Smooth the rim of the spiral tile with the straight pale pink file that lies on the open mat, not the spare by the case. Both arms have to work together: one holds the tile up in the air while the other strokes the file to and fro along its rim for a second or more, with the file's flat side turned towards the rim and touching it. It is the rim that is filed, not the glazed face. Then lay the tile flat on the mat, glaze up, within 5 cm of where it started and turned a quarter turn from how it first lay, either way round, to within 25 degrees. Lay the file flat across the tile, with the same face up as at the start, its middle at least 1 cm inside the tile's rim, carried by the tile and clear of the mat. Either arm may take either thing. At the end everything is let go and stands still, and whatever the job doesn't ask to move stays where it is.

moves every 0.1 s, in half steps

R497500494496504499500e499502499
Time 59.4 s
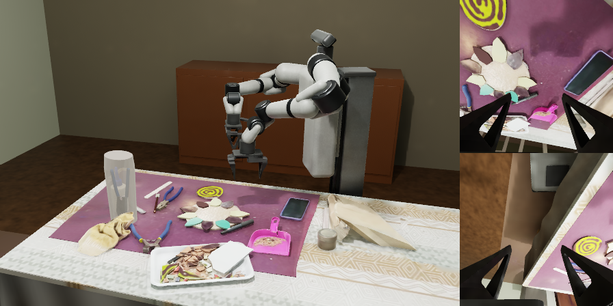C520 R504673749498600501507501400089e560615812 L516673655500600498599500511089e573585607

R490502482487514493500e496508496 L506504503
R476500461471530487500e490516490 L506504503
R459496444458544480500e484520485 L504502501
R439490431448554476500e478526479
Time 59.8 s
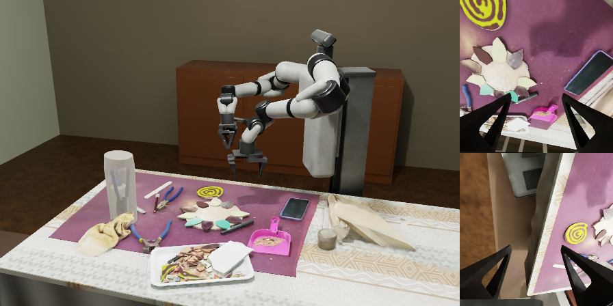C520 R498672739506597477482478404089e558618810 L516673655500600498599500511089e573585607

R419484423441562472500e471530472 L504502501
R398480422438570469500e465530467
R379482430438576466500e459528461
R367490440443580465500e455526457
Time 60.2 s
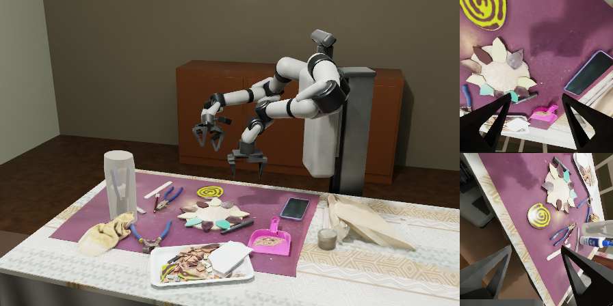C520 R480669725505579438438454436089e552623804 L516673655500600498599500511089e573585607

R362508454451580462500e451522450
R366526464459578459500e449518446
R378544475469576460500e449512443
R396560484481570462500e450504445
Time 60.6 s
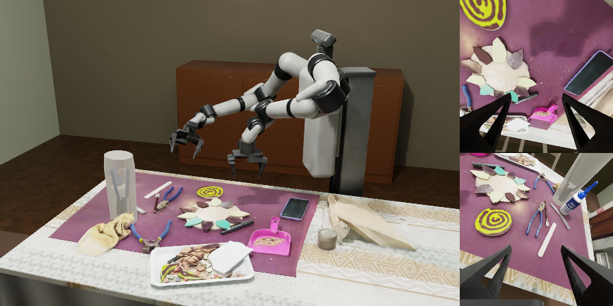C520 R449675718479557421405470504089e541627792 L516673655500600498599500511089e573585607

R419572492490562461500e453500445
R441576499499554463500e459496447
R460568501503544470500e465494453
R479560502506536476500e474494461
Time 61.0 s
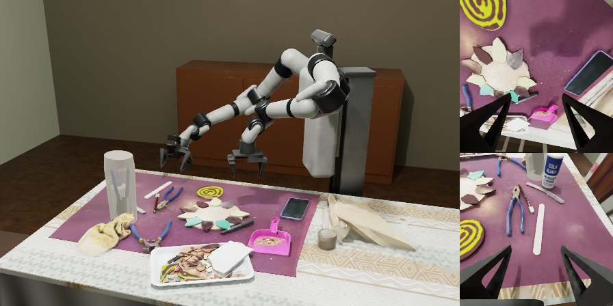C520 R438690718466563430408494539089e533626783 L516673655500600498599500511089e573585607

R489546506508526480500e481494471
R496530504505514489500e487496482
R497512503501506496500e494498492
R500508506
